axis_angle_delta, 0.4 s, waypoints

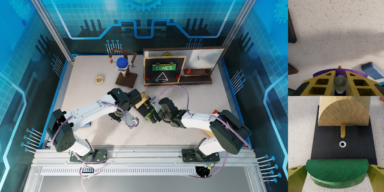R 249 -57 67, 49 52 -70, 72 -70 -2, 78. L 188 137 149, 17 21 -96, -79 61 -1, 12. Camera -158 -4 961, 50 0 -87, -1 -100 -1

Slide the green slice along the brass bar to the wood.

right position: 0.8 0.3 0.5; rotation: 0.54 -0.58 -0.61 1.3; gripper: 7.1
left position: 0.0 0.0 0.0; rotation: 0.80 0.59 -0.02 0.1; gripper: 0.0
